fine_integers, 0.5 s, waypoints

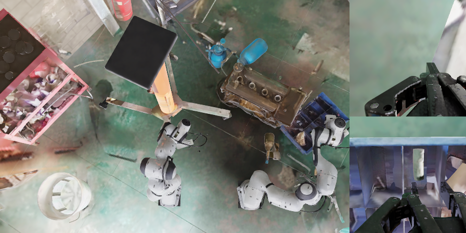R 411 -804 178, -1 0 -100, -65 76 1, 37. L 319 281 84, -36 36 -86, -37 79 49, 0. Camera 1 7 2567, 21 10 -97, 2 -99 -10
41127,-80382,17829,10845,-29389,-55,3726,31856,28086,8425,6666,-27101,-6540,0

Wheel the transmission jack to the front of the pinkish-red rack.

41122,-80381,17834,10828,-29404,-69,3703,31899,29076,8469,6726,-27050,-6828,21
